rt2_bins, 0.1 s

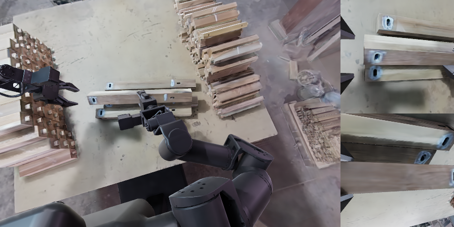R 403 -145 108, 74 27 -62, 67 -17 73, 45. L 460 108 160, -6 -41 -91, -97 22 -3, 51. Camera 149 -201 725, 24 -8 -97, -27 -96 1

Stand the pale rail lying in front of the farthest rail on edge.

0 126 129 127 125 116 128 255 125 130 131 126 128 128 134
